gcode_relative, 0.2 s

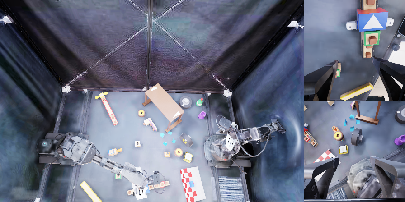R 24 -365 254, 12 52 -85, 86 -48 -17, 61. L -200 57 94, -3 13 -99, -98 -20 0, 60. Camera -228 6 1245, 42 -3 -91, 1 -100 3

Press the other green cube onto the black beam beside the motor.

T2 G91 G1 X12.7 Y31.7 Z-3.3 A-2.2 B-0.3 C-1.3 S60.8
